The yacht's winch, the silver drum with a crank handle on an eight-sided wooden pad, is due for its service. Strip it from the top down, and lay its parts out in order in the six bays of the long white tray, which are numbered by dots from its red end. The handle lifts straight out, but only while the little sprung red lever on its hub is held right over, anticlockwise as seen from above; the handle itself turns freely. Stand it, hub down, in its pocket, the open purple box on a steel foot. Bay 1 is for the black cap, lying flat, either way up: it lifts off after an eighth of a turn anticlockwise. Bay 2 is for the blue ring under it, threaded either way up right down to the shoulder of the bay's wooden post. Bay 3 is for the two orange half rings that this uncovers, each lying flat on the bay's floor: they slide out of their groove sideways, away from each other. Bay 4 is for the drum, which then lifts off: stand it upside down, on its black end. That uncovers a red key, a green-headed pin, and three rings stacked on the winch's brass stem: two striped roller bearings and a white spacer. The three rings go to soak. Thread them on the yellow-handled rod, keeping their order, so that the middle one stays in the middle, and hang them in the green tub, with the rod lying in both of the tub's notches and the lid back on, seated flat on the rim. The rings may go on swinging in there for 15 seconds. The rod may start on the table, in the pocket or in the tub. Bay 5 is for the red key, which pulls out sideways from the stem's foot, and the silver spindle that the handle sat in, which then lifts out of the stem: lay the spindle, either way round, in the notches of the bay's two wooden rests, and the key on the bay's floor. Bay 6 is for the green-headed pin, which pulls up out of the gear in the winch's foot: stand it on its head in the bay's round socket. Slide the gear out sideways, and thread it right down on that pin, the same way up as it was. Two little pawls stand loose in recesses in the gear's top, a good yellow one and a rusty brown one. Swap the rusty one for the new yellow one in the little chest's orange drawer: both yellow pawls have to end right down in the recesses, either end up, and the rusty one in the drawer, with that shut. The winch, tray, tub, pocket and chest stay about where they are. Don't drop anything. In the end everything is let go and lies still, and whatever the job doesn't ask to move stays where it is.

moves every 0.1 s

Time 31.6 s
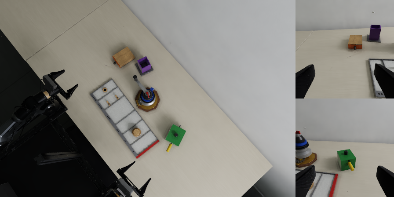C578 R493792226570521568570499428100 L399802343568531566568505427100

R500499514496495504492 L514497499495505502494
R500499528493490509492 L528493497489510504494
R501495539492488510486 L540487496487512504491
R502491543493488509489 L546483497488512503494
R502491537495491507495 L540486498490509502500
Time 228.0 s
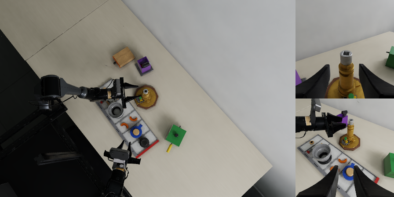C578 R475781258519558579597500477024 L487806325598517511511499401048

hold
hold
hold
L509501500
L516501501
L520503501500500500500
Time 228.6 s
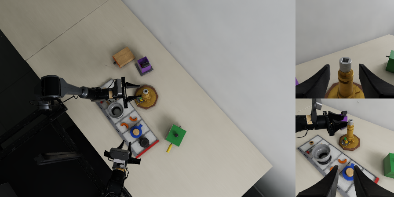C578 R475781258519558579597500477024 L491803325599514510510499401048

L514510501
L511513501499500503500
L511513501499500503500
L511512502499500503500
L510512502500500504500
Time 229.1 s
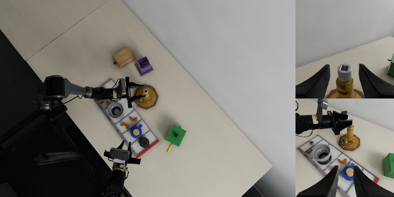C578 R475781258519558579597500477024 L495803325599513510510499401048

L510513501500500504500
L510513502500499504500
L509513502500500504500
L506512501500500504500
L503512502500499503500
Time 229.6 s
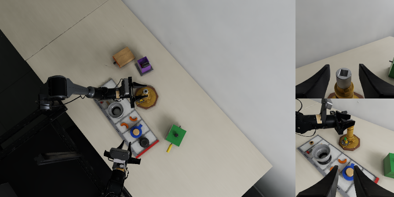C578 R475781258519558579597500477024 L499804325599513510510499401048

L501512502500499503500
L501511501500500503500
L501510501
L501510502
L501508501
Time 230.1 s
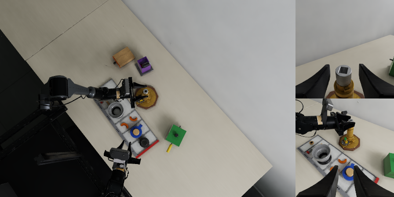C578 R475781258519558579597500477024 L499806325598515510510499401048

L500505501
L500503501
hold
hold
hold
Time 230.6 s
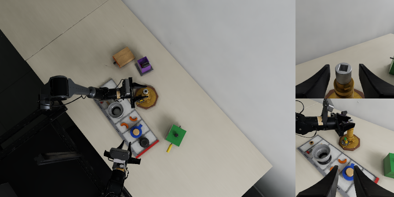C578 R475781258519558579597500477024 L499807325598516510510499401048

hold
L500499501500499500460
L500499501500500500460
L500499501500500500467
L500500500500500500475
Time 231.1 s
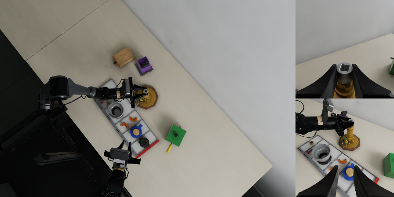C578 R475781258519558579597500477024 L499807325598516510511498401025

L500500500500500500475
L500500500500500500475
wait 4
L500491500
L500482500
L499472500
L499462500500499500490
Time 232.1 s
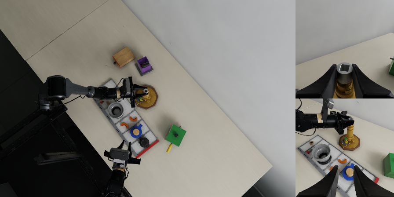C578 R475781258519558579597500477024 L499804326598518510511498401025

L499451500
L499445500501499498490
L498441499501499498490
L498440499
L494445504500497501490
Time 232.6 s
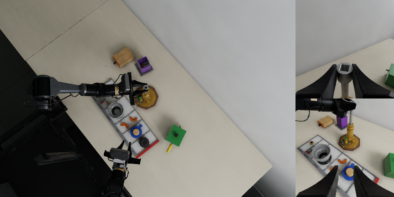C578 R475781258519558579597500477024 L499785326597520511512499401025

L490451509499496503490
L481468520497495508490
L474482528495494511490
L474492529495493511490
L473495530494493511490
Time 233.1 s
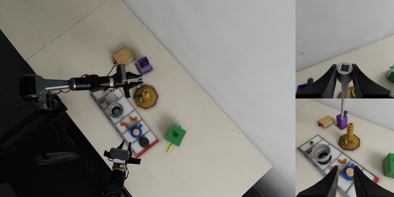C578 R475781258519558579597500477024 L491777334592534517519497402025

L472494530493493511490
L476492525494495509490
L475494524493496510490
L474498523492497511490
L474504519490498513490
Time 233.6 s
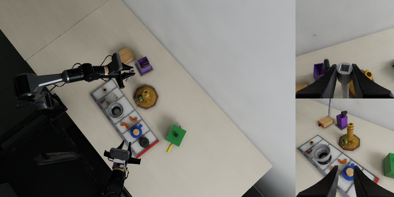C578 R475781258519558579597500477024 L481778345583553518527491404025

L474509515489499514490
L477515507488499515490
L480521501487499515490
L483529494487499517490
L486537490486499518490
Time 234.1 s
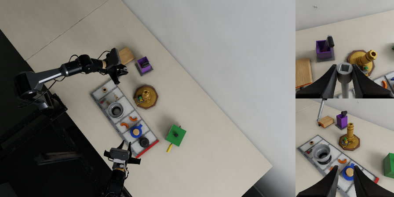C578 R475781258519558579597500477024 L472787347568573509530483406025

L488540487486498519490
L489540485487497519490
L490539484488496519490
L490538482489496519490
L491539480489496519490
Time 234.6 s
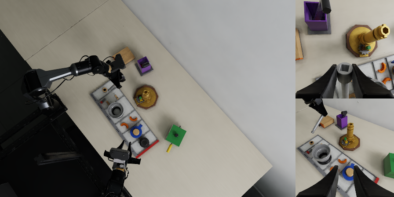C578 R475781258519558579597500477024 L466803341545589497540477411025

L490539480489496519490
L490539480489496520490
L490538480490495520490
L490538480490495519490
L489538480490495519490
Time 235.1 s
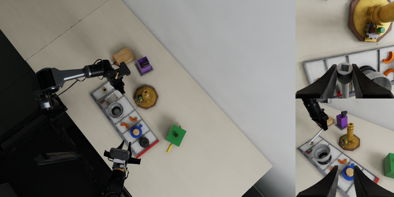C578 R475781258519558579597500477024 L463819334520597486552478417025

L489538480490496518490
L491534481491497516490
L493523485494498512490
L496519488495498508490
L497517490496498506490
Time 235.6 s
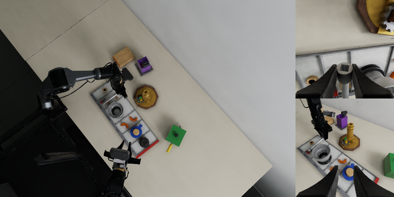C578 R475781258519558579597500477024 L460831330503598479558481421025

L498518491496498505490
L498514492497498504490
L500511493498499503490
L501509495
L502509495
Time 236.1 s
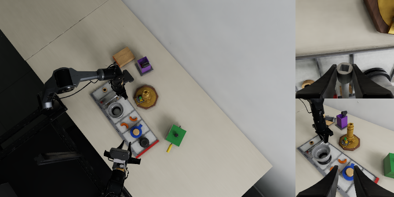C578 R475781258519558579597500477024 L458837329498597477559483421025

L502509496
L502509496
L502509496
L501508495
L500506495
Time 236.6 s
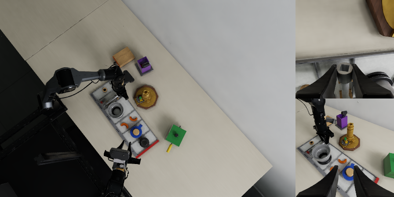C578 R475781258519558579597500477024 L459839329498597477560483422025

L499505495
L498504495
L498504496
L498504495
L498503495
L498503496
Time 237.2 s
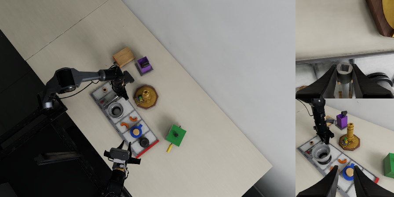C578 R475781258519558579597500477024 L459840328498597476560482422025

L499502497
L499502498
L499502498
L499501498
L499501498
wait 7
L504492502
L507484504
L507488503
L506493504
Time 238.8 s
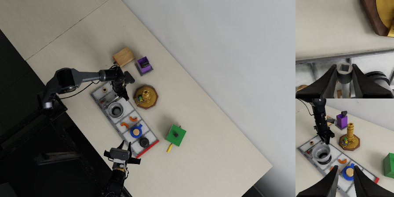C578 R475781258519558579597500477024 L460839328498597476559482421025

L504499505
L504502505
L504504505
L504504505
L504501505
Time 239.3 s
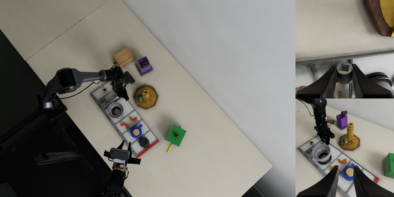C578 R475781258519558579597500477024 L459840328496597476559482421025

L504500504
L504500504
L504500504
L504500504
L504500504
L504499504
L504498503
L504498503
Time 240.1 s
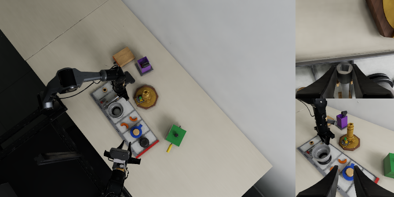C578 R475781258519558579597500477024 L459841328496597475560483422025

L504498502
L503498502
L503499502
L503499502
L502499502
hold
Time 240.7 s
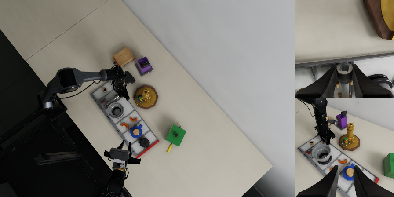C578 R475781258519558579597500477024 L460841328497597476560482422025

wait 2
L500499500500500499514
L500499500500500499511
L500500500500500500509
L497500500
L497499500
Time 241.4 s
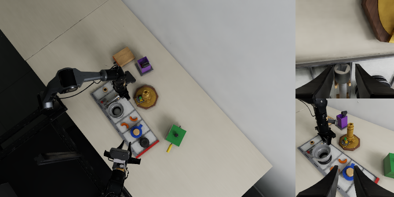C578 R475781258519558579597500477024 L461841328499597476560481423035

L497499500
L499482499501502500500
L502464498503502499500
L514461494508504494500
L524464488512506490500
L529474483515507488495
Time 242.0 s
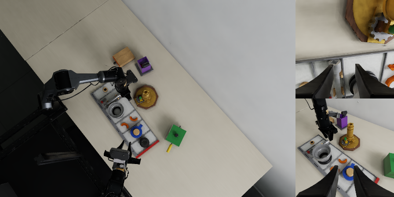C578 R475781258519558579597500477024 L467831327506599485555484418034

L532479483516506487495
L532481486516505487495
L528483489514505488500
L523484492512504490500
L514488495507502493500
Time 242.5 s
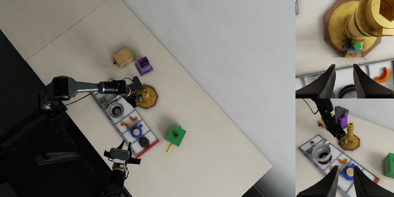C578 R475781258519558579597500477024 L479826322522598503547493412029

L512489495506502495500
L511490495505502495500
L511490494506502495500
L509491495505501496500
L508492495505501496500
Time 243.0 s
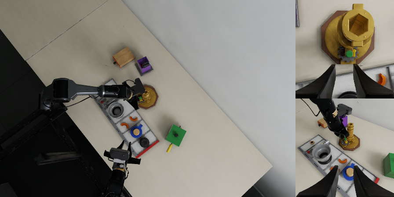C578 R475781258519558579597500477024 L483824321528596510545496411029

L508492495504501497500
L508492495504502497500
L507493495504502497500
L504496496503501498500
L502498497
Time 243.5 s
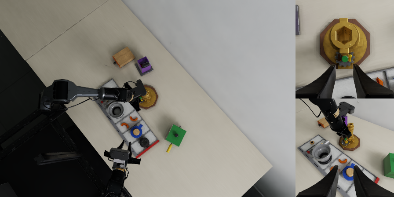C578 R475781258519558579597500477024 L486822320532594513543498410029

L500498498
L499499498
L499499498
L499499498
L499499498
hold
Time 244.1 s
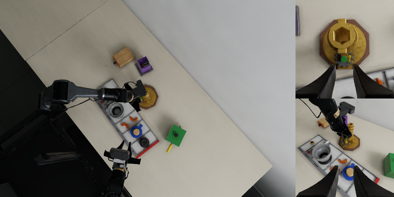C578 R475781258519558579597500477024 L486822320533593514543498410029

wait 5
L502508502
L504514504
L506518504
L506516504
L506515505
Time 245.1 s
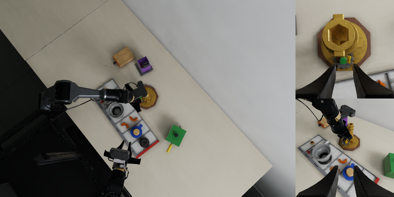C578 R475781258519558580597500477024 L487825320532594514542499409029

L506514505
L507514505
L507514504
L506513505
L506513505
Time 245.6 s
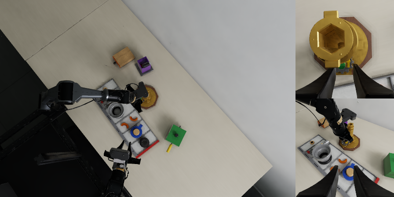C578 R475781258519558580597500477024 L488829320532594514542499409029

L506512506
L505509505
L503507505
L503505505
L503505505
L502505504
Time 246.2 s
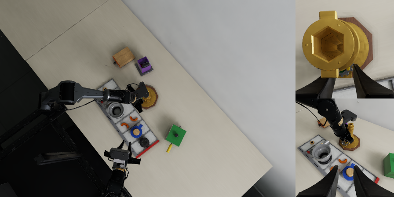C578 R475781258519558580597500477024 L489830320532594514542499409029

L502505504
L502504503
L500503502
L500502501
hold
